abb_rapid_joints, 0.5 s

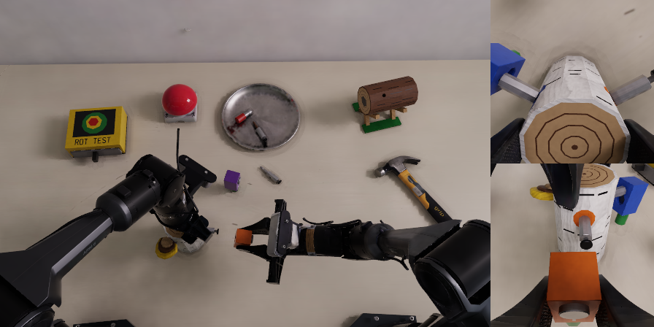R joints 25 103 -26 -58 -54 16, 199 3 95, 13 90 -42, 99 -14 1, 28. L joints -36 95 -60 -3 61 5, 231 130 115, 0 -1 -100, -63 -78 1, 70. Camera 1 1 876, 43 0 -90, -2 -100 0
T_ROB_R: MoveAbsJ [25.0,103.5,-26.2,-57.6,-53.9,16.5], vmax, fine, tool0;
T_ROB_R: g_MoveTo 27.8;
T_ROB_L: MoveAbsJ [-36.4,94.8,-60.5,-2.8,61.5,4.9], vmax, fine, tool0;
T_ROB_L: g_MoveTo 69.9;

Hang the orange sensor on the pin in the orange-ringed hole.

T_ROB_R: MoveAbsJ [24.9,106.1,-30.3,-59.4,-53.1,18.3], vmax, fine, tool0;
T_ROB_R: g_MoveTo 16.7;
T_ROB_L: g_MoveTo 49.5;
